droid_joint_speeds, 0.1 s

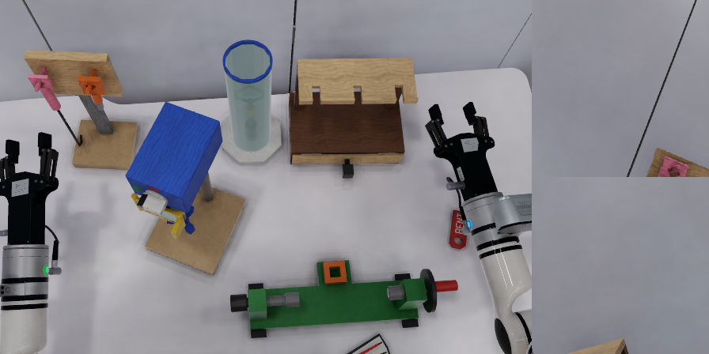R joints 27 114 47 13 -126 -64 25, 532 -286 160, 99 11 7, 12 -96 -26, 54. L joints -31 -113 25 -9 -132 -82 144, 510 326 205, 98 -3 22, -13 -89 44, 54. Camera 133 33 914, 39 -4 -92, -9 -100 0

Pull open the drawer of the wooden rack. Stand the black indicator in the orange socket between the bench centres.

[-0.48, -0.32, 0.27, 1.48, 0.30, 0.86, -0.95, 0.45, -0.12, 0.38, 0.13, -0.93, 0.04, -0.38, 0.45, 0.15]
